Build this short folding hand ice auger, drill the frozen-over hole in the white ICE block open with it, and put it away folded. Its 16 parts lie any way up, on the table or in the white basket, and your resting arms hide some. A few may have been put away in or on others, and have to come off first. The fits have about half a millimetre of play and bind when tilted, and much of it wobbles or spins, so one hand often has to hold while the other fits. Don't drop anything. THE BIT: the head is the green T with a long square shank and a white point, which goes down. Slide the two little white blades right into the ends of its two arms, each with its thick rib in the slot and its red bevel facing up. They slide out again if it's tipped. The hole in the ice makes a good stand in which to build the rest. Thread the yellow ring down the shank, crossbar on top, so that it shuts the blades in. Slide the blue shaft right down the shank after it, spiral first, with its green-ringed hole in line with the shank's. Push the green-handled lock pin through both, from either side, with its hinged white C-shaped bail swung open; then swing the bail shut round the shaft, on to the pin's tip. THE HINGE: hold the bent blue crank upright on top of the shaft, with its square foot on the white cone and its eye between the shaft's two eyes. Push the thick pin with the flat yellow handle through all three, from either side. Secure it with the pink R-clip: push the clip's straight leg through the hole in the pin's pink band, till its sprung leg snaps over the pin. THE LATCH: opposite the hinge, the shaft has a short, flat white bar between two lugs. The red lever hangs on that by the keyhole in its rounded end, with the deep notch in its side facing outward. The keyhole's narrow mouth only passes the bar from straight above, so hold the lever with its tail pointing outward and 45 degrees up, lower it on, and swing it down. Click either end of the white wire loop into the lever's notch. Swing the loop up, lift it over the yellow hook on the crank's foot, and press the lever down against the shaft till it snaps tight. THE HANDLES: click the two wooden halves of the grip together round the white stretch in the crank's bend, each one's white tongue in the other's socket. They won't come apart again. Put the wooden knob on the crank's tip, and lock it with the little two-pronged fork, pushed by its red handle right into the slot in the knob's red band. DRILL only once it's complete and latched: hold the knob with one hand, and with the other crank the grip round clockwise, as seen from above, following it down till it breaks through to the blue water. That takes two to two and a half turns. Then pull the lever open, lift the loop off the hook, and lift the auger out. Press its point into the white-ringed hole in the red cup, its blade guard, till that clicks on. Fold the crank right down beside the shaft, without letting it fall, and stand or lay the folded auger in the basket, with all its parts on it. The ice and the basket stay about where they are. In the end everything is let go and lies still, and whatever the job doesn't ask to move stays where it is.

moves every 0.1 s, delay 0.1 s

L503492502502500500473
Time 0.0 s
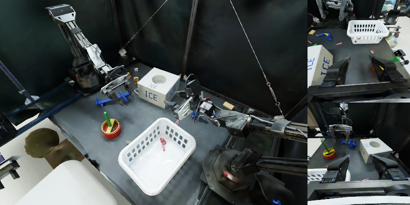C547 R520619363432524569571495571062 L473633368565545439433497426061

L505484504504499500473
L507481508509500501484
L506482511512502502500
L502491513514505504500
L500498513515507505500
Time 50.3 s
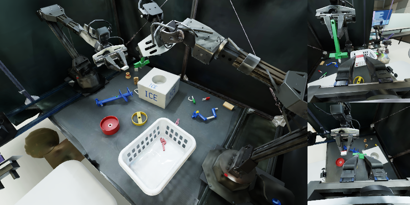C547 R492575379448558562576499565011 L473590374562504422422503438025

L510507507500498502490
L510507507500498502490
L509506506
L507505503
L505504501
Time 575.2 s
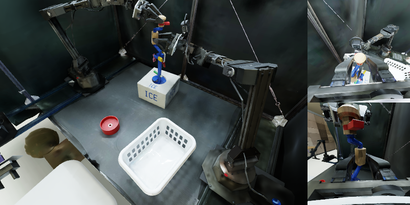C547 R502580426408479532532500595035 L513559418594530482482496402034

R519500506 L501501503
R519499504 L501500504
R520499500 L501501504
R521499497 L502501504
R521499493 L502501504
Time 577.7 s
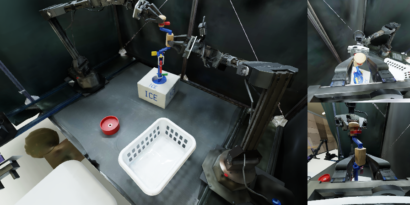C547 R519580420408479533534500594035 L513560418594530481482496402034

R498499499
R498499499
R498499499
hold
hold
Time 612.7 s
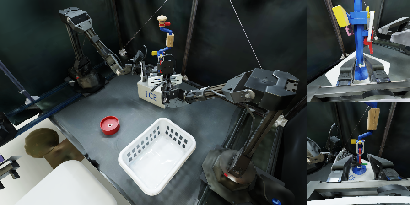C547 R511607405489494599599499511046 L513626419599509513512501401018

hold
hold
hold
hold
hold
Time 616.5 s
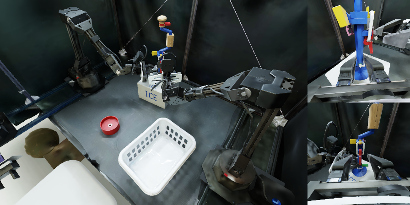C547 R511607409487495599599500513046 L513626419599509513512501401018

R497497510
R498498509
R498499509
R499498510
R499498508
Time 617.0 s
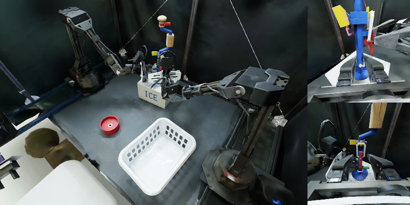C547 R510607413487494599599500513046 L513626419599509513512501401018

R499498504
R499498502
R499498501
R499498501
R499498501
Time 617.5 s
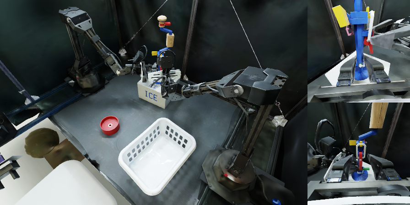C547 R510607414487494599599500513046 L513626419599509513512501401018

hold
hold
hold
hold
hold
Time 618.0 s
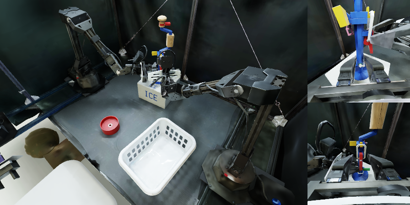C547 R510607414487494599599501513046 L513626419599509513512501401018

R500499500500500500460
R500499500500500500460
R500499500500500500469
R499500499500500500472
R499500500500500500472
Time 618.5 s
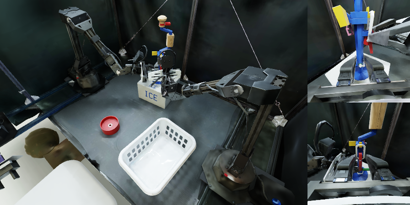C547 R511607415488494599599501513029 L513626419599509513513501401018

R499500499500499500472
hold
hold
hold
hold
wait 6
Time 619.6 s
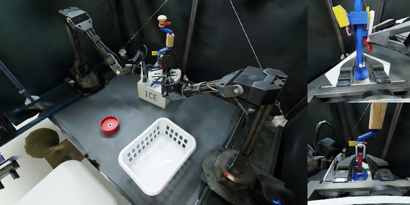C547 R511607415487494599599501513029 L513626419599509513513501401018

hold
hold
hold
hold
hold
hold
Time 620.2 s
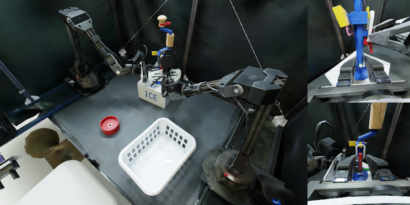C547 R510607415487494599599501513029 L513626419599509513513501401018

hold
hold
hold
hold
hold
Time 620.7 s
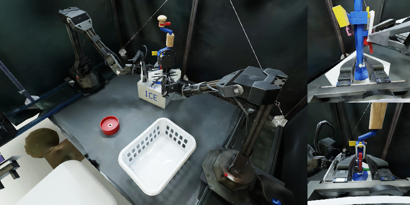C547 R510607415487494599599501513029 L513626419599509513513501401018

hold
hold
hold
hold
hold
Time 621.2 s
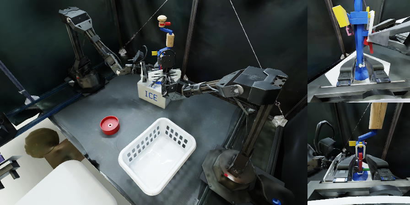C547 R510607415487494599599501513029 L513626419599509513513501401018

hold
hold
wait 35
R501500499496500500490
R501500498493501499490
R501501498490501499490
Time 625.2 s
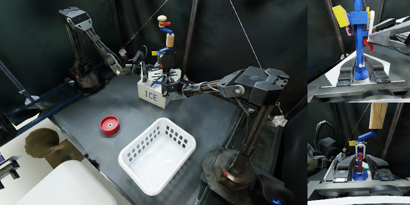C547 R510607414487497599599501513029 L513626419599509513512501401018

R500500499490500500490
R500500498486500500490
R500499496483500499490
R500497496482500500490
R500496496482501501490
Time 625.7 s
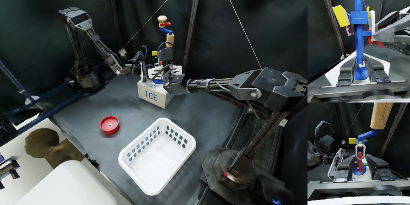C547 R511607412487517598599499513029 L513626419599509512512502401018

R500494498485501502490
R499493499487501502490
R499494500497501503490
R499495500507501505490
R499497500513500504490
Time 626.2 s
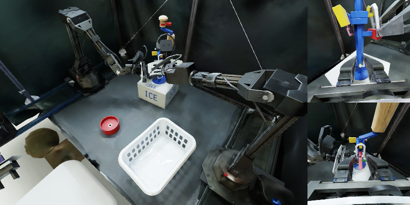C547 R511605410488531594599501512029 L513626419599509513512501401018

R500500500514499501490
R500502501513499499490
R500506502511500498490
R501507502510500499490
R502507503509501500490
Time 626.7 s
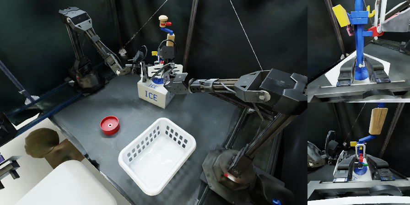C547 R511603409487511598599503513029 L513626419599509513513501401018

R501508504510501499490
R501509504510501499490
R501510504511500500490
R501510505511500500490
R502509506513501500490
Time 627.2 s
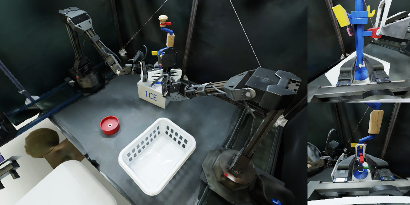C547 R510604410487494599599502514029 L513626419599509513513500401018

R502508507515501501490
R502508507516501501490
R503509508516501500490
R502508507509500500490 L500500497
R502505506504500500490 L500500497
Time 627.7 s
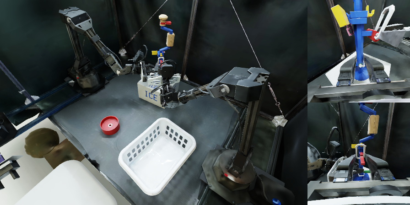C547 R510605410487471595599501514029 L513626420599509514514500401018

R503504506 L500500497
R503505506 L500500497
R503505507 L500500497
R502505506 L500500497
R503504506 L500500497
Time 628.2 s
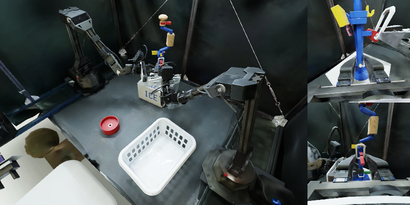C547 R510605410487469594599501514029 L513626420599509514514500401018

R502505506 L500500497
R503505506 L500500497
R502505506 L500500497
R503505506 L500500497
R502505506 L500500497
R503505506 L500500497
